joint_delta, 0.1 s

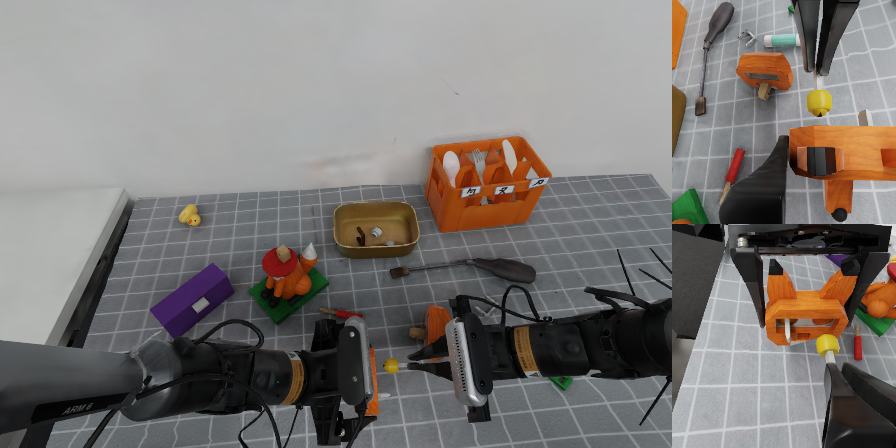R joints 27 94 -23 -73 -42 8, 202 -52 108, 14 78 -61, 97 2 24, 3. L joints -41 93 -26 59 -23 -15, 188 22 88, 19 -65 -74, -97 -2 -24, 82. Camera 11 42 616, 66 2 -75, -1 -100 -3

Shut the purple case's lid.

R502510498514490486497 L500500500500500499459
